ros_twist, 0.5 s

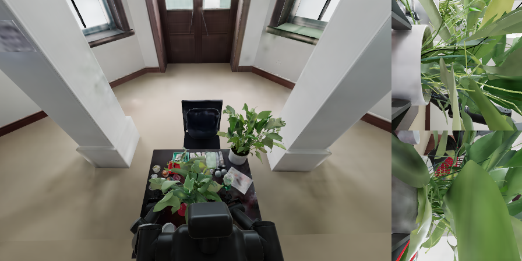R 337 28 138, 13 97 21, 99 -13 0, 107. L 343 125 139, 0 -98 21, -100 0 0, 107. Camera -48 28 1284, 65 1 -76, -1 -100 -3

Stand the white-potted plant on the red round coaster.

right_twist: {linear: {x: 0.004, y: -0.001, z: 0.037}, angular: {x: 0.01, y: -0.01, z: -0.01}}
right_gripper: {position: 0.091}
left_twist: {linear: {x: 0.003, y: 0.001, z: 0.035}, angular: {x: 0.00, y: -0.01, z: 0.01}}
left_gripper: {position: 0.091}
